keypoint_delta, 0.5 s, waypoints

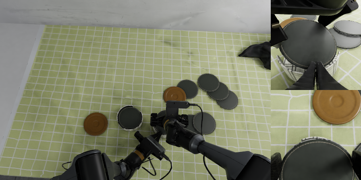R 143 867 283, 3 85 53, 100 -1 -5, 95. L 108 886 212, 65 34 68, 72 -1 -69, 0. Camera 931, 1 90 43, 100 -1 0

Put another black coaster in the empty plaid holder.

R500504497502502495493503499 L495517496495522493495521493
